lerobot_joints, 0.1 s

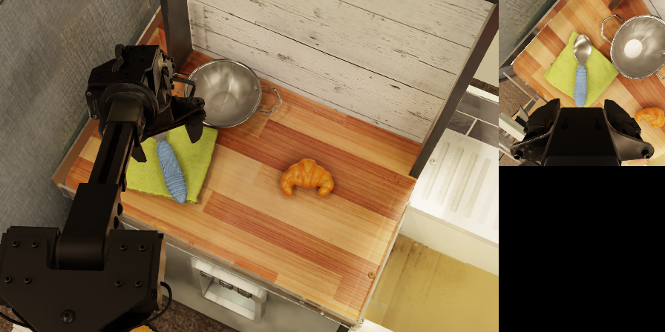R joints 24 8 22 -2 59 -22, 277 116 100, 1 -1 -100, 74 -67 1, 55. Camera 2 -120 863, 35 17 -92, 43 -90 0
{"j1.pos": 23.7, "j2.pos": 8.2, "j3.pos": 22.1, "j4.pos": -2.4, "j5.pos": 58.6, "j6.pos": -22.1, "grip.pos": 99}

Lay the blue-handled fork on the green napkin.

{"done": true}
